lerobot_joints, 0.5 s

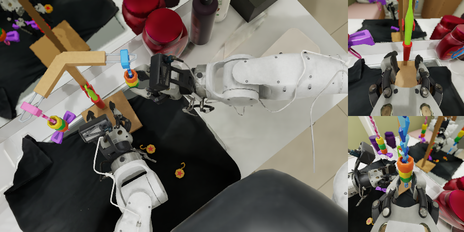R joints -26 -23 12 -119 -21 4 4, 460 -80 239, 64 74 -22, 76 -65 0, 29. L joints 76 -79 -42 -106 82 41 -25, 477 22 148, 96 -16 -24, -15 -99 6, 43. Camera 211 -7 980, 17 -13 -98, -61 -79 0
{"right_j1.pos": -26.3, "right_j2.pos": -23.2, "right_j3.pos": 11.9, "right_j4.pos": -119.2, "right_j5.pos": -21.4, "right_j6.pos": 3.9, "right_j7.pos": 3.6, "right_grip.pos": 24, "left_j1.pos": 75.6, "left_j2.pos": -78.8, "left_j3.pos": -42.5, "left_j4.pos": -106.0, "left_j5.pos": 82.1, "left_j6.pos": 40.7, "left_j7.pos": -25.2, "left_grip.pos": 36}

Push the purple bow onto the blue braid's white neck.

{"right_j1.pos": -26.3, "right_j2.pos": -23.2, "right_j3.pos": 11.9, "right_j4.pos": -119.2, "right_j5.pos": -21.4, "right_j6.pos": 3.9, "right_j7.pos": 3.6, "right_grip.pos": 0, "left_j1.pos": 79.3, "left_j2.pos": -79.8, "left_j3.pos": -44.0, "left_j4.pos": -107.9, "left_j5.pos": 85.2, "left_j6.pos": 39.0, "left_j7.pos": -25.7, "left_grip.pos": 37}
